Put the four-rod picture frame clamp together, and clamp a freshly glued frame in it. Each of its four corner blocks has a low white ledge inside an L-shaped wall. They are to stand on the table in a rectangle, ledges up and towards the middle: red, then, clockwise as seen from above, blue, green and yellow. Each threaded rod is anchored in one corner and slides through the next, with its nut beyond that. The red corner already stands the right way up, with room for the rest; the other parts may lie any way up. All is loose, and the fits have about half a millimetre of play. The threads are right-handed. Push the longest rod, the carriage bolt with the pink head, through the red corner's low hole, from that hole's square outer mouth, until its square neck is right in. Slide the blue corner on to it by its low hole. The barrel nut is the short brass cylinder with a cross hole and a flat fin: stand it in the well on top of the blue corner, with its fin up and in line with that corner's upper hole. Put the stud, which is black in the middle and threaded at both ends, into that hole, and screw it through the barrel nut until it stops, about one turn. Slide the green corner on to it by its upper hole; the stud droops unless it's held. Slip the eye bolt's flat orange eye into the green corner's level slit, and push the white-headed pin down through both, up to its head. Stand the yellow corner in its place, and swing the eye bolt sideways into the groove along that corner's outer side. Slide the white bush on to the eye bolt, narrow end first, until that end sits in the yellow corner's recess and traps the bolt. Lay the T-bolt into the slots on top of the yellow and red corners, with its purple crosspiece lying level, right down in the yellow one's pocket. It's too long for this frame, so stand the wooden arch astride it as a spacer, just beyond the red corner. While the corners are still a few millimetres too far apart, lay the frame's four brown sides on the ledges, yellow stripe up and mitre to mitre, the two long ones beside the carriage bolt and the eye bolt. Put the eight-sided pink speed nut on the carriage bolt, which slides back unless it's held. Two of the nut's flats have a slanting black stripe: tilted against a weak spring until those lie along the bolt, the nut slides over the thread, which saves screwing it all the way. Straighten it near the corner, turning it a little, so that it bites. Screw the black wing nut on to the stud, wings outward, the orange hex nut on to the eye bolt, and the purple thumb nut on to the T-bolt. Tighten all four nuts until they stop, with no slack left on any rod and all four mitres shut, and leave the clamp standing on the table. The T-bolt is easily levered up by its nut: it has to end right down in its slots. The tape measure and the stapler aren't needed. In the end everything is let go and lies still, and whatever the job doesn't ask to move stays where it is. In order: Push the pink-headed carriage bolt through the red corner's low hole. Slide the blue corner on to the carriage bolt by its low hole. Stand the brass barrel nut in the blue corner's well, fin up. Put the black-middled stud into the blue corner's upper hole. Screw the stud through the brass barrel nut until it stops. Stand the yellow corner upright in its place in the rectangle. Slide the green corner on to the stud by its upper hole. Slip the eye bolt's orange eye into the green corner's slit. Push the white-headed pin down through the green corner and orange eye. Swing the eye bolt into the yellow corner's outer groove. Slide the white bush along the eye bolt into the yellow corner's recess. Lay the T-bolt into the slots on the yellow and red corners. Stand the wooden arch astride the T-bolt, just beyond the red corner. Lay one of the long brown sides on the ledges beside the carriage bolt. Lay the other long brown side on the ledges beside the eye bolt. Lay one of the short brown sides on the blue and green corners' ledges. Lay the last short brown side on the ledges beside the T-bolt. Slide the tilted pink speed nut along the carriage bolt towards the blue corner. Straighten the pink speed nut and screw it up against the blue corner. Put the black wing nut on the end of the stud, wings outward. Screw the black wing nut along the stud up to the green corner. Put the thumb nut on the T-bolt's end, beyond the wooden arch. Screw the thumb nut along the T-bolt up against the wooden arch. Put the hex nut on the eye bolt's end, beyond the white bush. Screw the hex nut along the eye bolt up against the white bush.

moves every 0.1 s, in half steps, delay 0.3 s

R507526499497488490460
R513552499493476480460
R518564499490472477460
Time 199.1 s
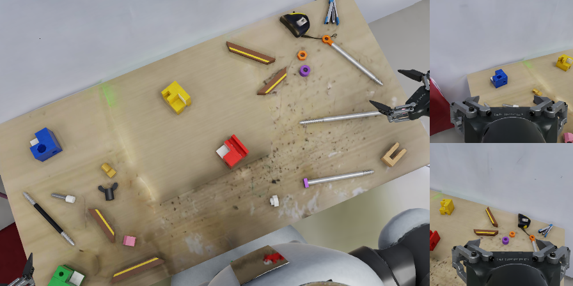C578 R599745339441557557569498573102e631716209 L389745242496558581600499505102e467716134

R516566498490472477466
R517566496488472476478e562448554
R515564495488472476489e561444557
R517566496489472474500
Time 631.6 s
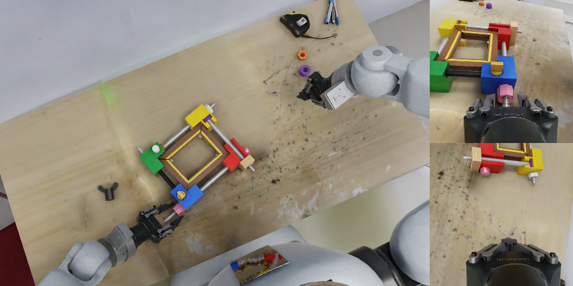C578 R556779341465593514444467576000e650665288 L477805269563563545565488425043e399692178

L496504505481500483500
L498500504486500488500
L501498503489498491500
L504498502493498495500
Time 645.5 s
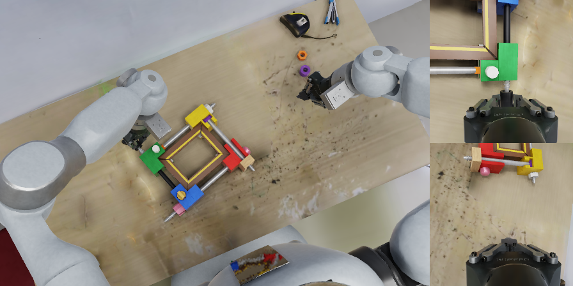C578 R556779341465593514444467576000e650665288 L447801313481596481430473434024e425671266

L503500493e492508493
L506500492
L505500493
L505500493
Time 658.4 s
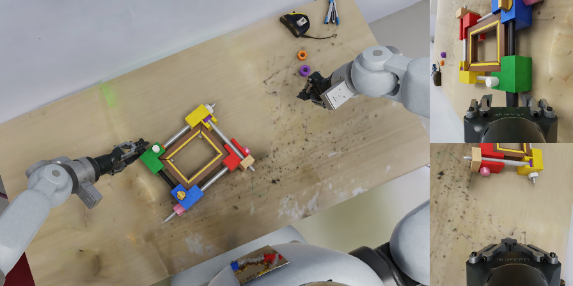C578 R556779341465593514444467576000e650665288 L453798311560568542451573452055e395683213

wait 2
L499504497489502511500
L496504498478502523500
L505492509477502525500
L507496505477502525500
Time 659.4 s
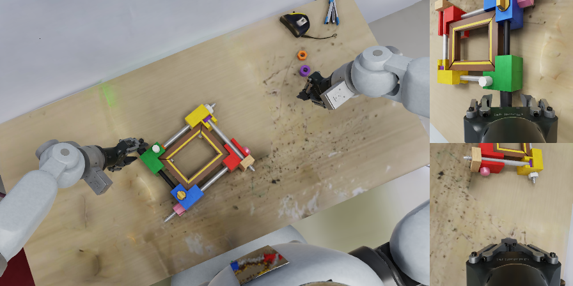C578 R556779341465593514444467576000e650665288 L451800310543587526438549439055e395679221

L496500505476500527500
L498500506476502527500e536508565
L493502506476500527500e543512565
L501500507477500525500
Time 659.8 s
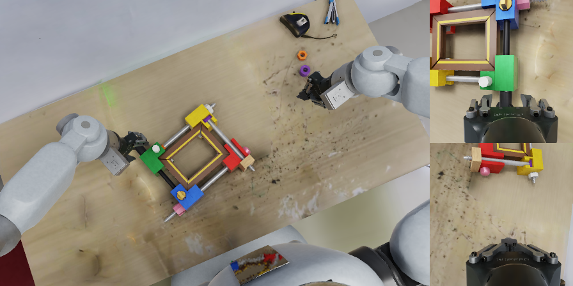C578 R556779341465593514444467576000e650665288 L451800310525597508430524432055e400678234

L498498504483500521500
L500498500487500516500
L497500497493498508500
L500500504
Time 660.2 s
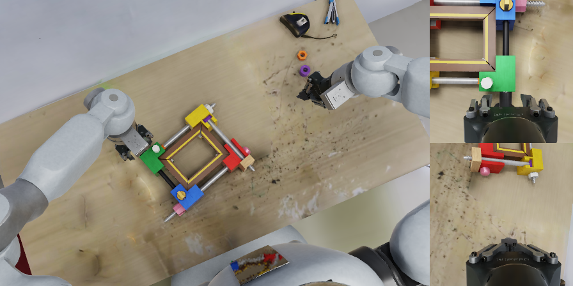C578 R556779341465593514444467576000e650665288 L451801309506599490427498431055e408679247

L495500502
hold
hold
hold
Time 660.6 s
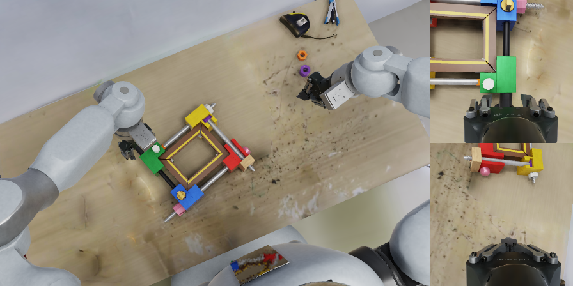C578 R556779341465593514444467576000e650665288 L451801309501599486428491431055e412679251

hold
L498500504496500505500
L495500507492500510500
L497500507487502516500
L491500505483502521500
L495502507480500522500
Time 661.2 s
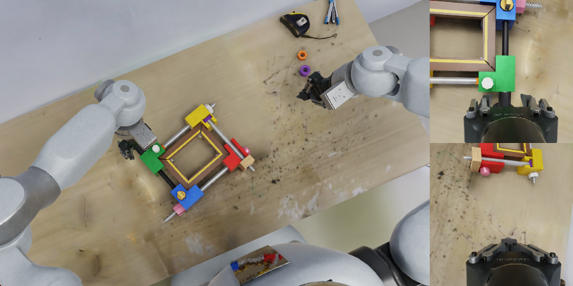C578 R556779341465593514444467576000e650665288 L450801309499599484428488431055e414680253

L492502503480500522500e575502559
L493502501482500523500e579500554
L488498504481500525500
L497498501483500519500
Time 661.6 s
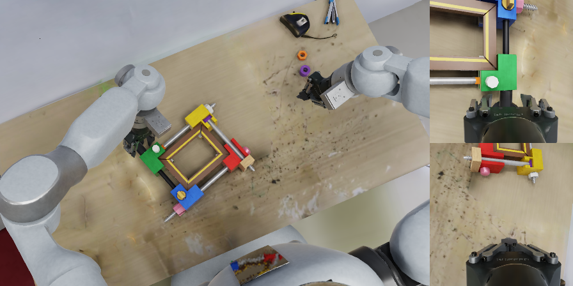C578 R556779341465593514444467576000e650665288 L450801309487595473430471434055e424681262

L503500499490500513500
L498500499495498507500
Le513492510
L497500501499500502462e508490507
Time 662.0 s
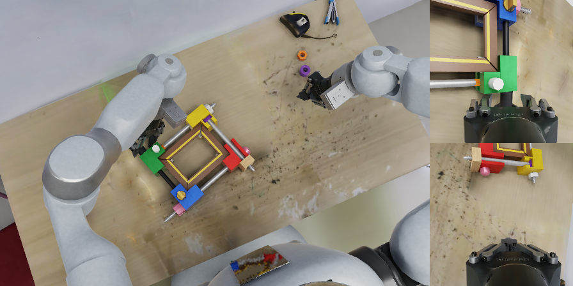C578 R556779341465593514444467576000e650665288 L450801309473588460435453440055e440684271

L498496506501502503462
L499498502500502500473
L500498500500500500491
L500500500500500500493
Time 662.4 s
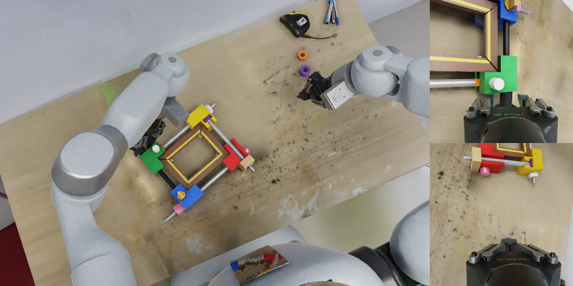C578 R556779341465593514444467576000e650665288 L450801309470586458437449441035e443683273

L500500500500500500493
L499498502500500500493
L503498497507500494490
L509496495512500487490
L509496493517502479504
L509498493521502474500e414452462
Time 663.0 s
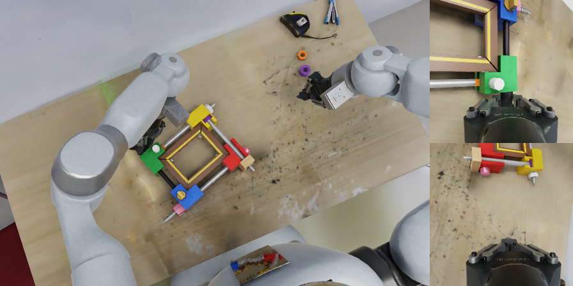C578 R556779341465593514444467576000e650665288 L450801309471587459437451440024e441682272

L507498492525502471490e412456451
L507498492525504471490
L507498494525502471504
L507498494525502471500
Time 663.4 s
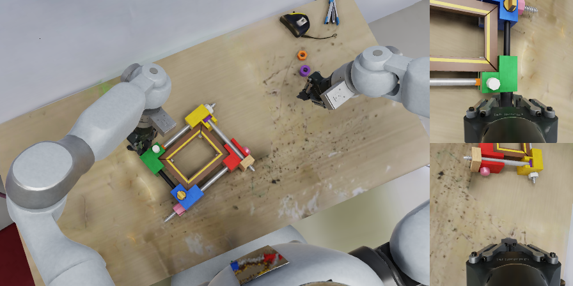C578 R556779341465593514444467576000e650665288 L450801309483594470432467434024e428676267

L504498495525502471490
L502500494524502473490
L500502496524502473504
L500502496525500471500e454518416
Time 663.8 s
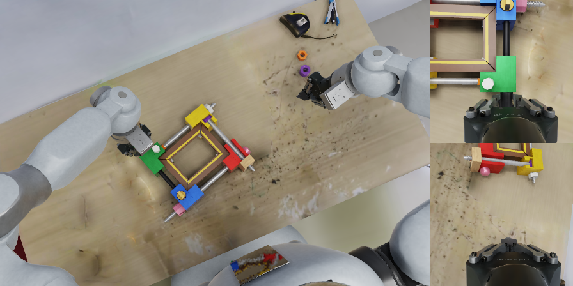C578 R556779341465593514444467576000e650665288 L451801309506599492427499431024e410671251

L497502497525500471490e461524417
L495504496524500473490
L493504497524500473504
L491506496524498473500
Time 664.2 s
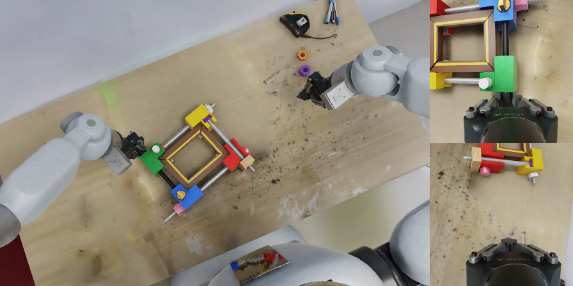C578 R556779341465593514444467576000e650665288 L451801309528595511430528435024e399673235

L488508497524498473490
L486510497523500475490
L486508498523498475504
L487508499523498475500
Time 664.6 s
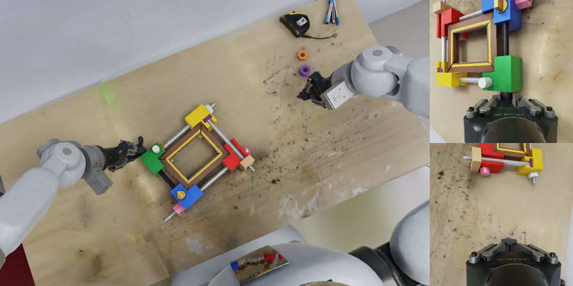C578 R556779341465593514444467576000e650665288 L451800309545585527437552442024e395676223

L491504501517498481490
L497498503512498487490
L498500504507500494533
L497500503503500499533
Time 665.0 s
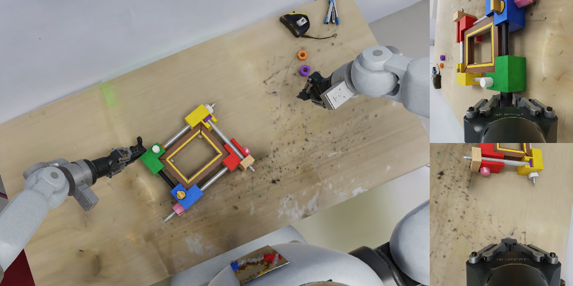C578 R556779341465593514444467576000e650665288 L451800309563565542452575455024e395682216

L500500504500500500524
L501500503500500500507
hold
hold
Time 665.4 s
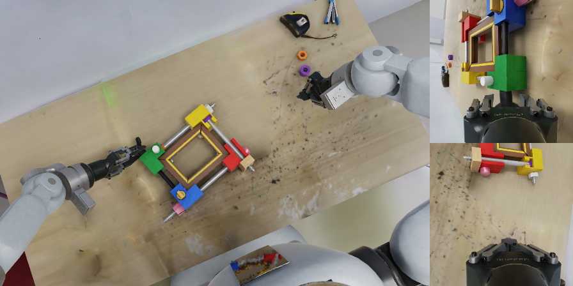C578 R556779341465593514444467576000e650665288 L451800310565561545455579457052e395684215

hold
L506496502495500507500
L511492505491500511500
L515486506485500515500
L508492501478500521500
L506492502478502523500
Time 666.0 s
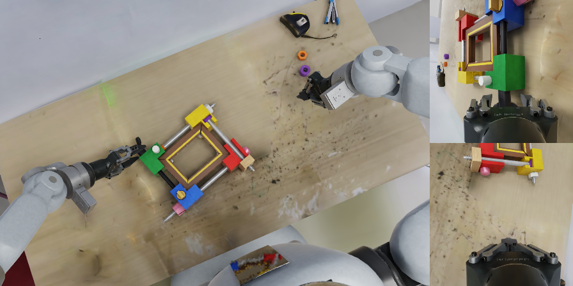C578 R556779341465593514444467576000e650665288 L451801309563564544454577456056e395683215

L508496501478504523500
L506498500479502526500
L503500499479502526500
L505500498478502523500
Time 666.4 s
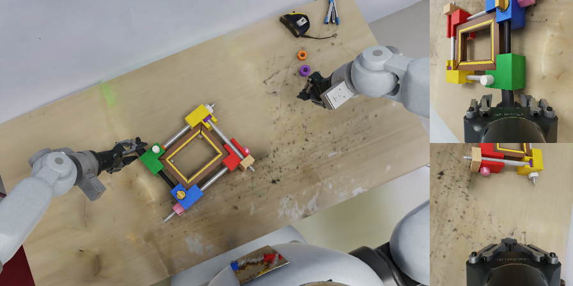C578 R556779341465593514444467576000e650665288 L451800310550580532442559444056e395678220

L501502503477502525500
L499502502477502525500
L497500503479500526500e528504557
L493502501479500526500e533508557
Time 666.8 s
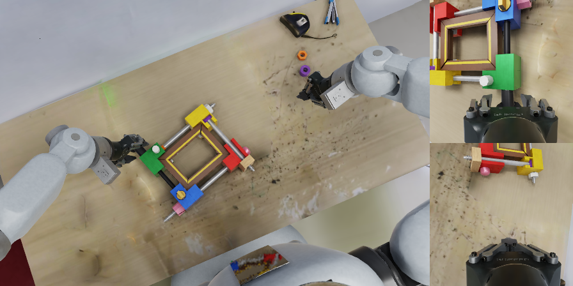C578 R556779341465593514444467576000e650665288 L451800310534593516432536436056e397675230

L500500504478500523500
L496500505477500525500
L494502504478500528500
L496502500483500521500
